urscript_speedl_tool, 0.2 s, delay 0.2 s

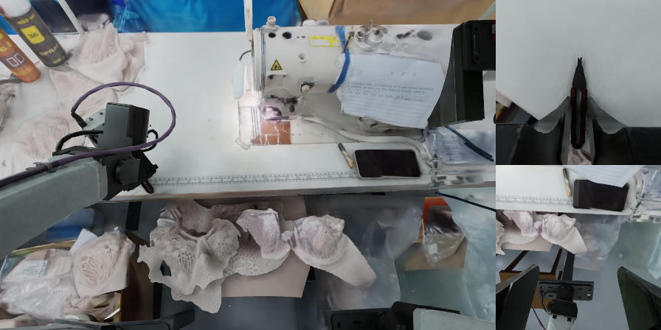R 294 276 209, -4 89 45, 100 1 8, 87. L -244 557 248, -39 79 47, 75 -2 66, 17. Camera 575, 2 90 44, 100 -2 0

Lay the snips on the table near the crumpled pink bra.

speedl(in_tool([0.000, 0.000, 0.000, 0.00, 0.00, 0.00]), a=5) # right
rq_move(0) # right
speedl(in_tool([0.085, 0.024, -0.065, -0.07, 0.09, -0.10]), a=5) # left
rq_move(255) # left
